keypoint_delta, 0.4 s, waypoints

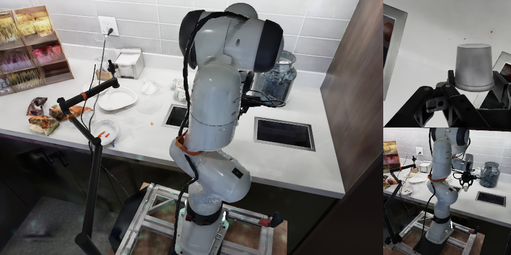R 193 777 844, -2 100 1, -99 -1 -12, 49. Camera 877, 0 71 71, 100 0 0

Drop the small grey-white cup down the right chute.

R662523522499501499499500495
